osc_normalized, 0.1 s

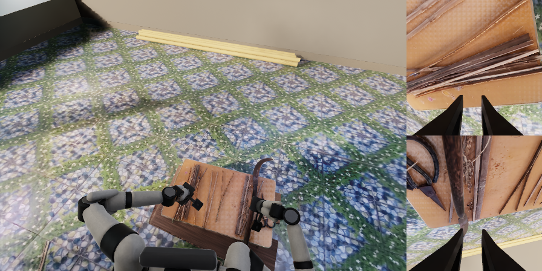R 353 -306 163, 50 11 -86, 23 94 25, 19. L 394 45 128, 25 -8 -96, -77 58 -25, 19. Camera -129 -61 1165, 69 3 -73, 4 -100 1

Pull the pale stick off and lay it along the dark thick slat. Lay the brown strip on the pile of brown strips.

[0.065, 0.011, -0.040, 0.020, 0.012, -0.018, 0.57, 0.042, -0.055, -0.009, 0.006, -0.038, -0.050, 0.58]
